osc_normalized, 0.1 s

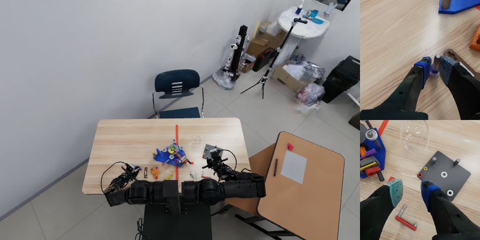R 262 -215 208, 73 25 -64, 33 -95 0, 20. L 247 267 46, 68 -54 -49, -62 -78 0, 11. Camera -172 -30 1359, 53 0 -85, -1 -100 -1

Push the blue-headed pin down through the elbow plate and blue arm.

[0.000, 0.000, 0.000, 0.000, 0.000, 0.000, 0.55, 0.000, 0.000, 0.000, 0.000, 0.000, 0.008, 1.00]
